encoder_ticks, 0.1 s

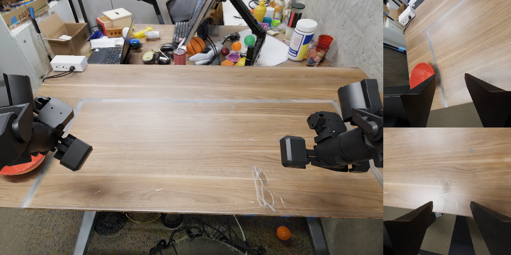R joints 0 86 76 -56 -12 1, 348 -218 176, 40 20 -89, 5 -98 -19, 58. L joints 16 85 74 -38 -1 42, 389 367 201, 62 20 -76, -28 -85 -45, 45. Camera 21 38 641, 68 1 -73, 1 -100 0
2045,3026,2914,1408,1917,2063,58,2233,3019,2891,1613,2039,2531,45

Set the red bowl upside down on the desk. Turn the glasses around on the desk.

2037,3117,2919,1362,1851,2069,60,2316,3103,2908,1636,2036,2756,45
